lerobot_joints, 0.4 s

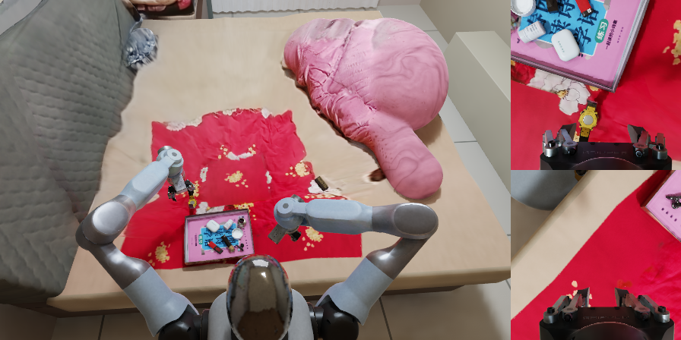R joints -108 -49 86 126 22 -29 -71, 343 -151 175, 13 -12 -98, 71 71 1, 34. L joints 112 55 -65 -78 -11 -39 57, 563 292 156, 7 3 -100, -37 93 0, 71. Camera -104 18 1322, 56 -4 -83, -6 -100 0
{"right_j1.pos": -107.8, "right_j2.pos": -49.3, "right_j3.pos": 86.3, "right_j4.pos": 125.5, "right_j5.pos": 22.1, "right_j6.pos": -28.6, "right_j7.pos": -71.1, "right_grip.pos": 33, "left_j1.pos": 112.3, "left_j2.pos": 54.9, "left_j3.pos": -64.7, "left_j4.pos": -78.5, "left_j5.pos": -11.3, "left_j6.pos": -39.5, "left_j7.pos": 56.7, "left_grip.pos": 69}

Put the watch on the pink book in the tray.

{"right_j1.pos": -105.1, "right_j2.pos": -50.5, "right_j3.pos": 83.4, "right_j4.pos": 125.7, "right_j5.pos": 24.6, "right_j6.pos": -27.6, "right_j7.pos": -68.7, "right_grip.pos": 33, "left_j1.pos": 114.3, "left_j2.pos": 54.0, "left_j3.pos": -67.8, "left_j4.pos": -80.6, "left_j5.pos": 4.9, "left_j6.pos": -42.4, "left_j7.pos": 46.7, "left_grip.pos": 68}
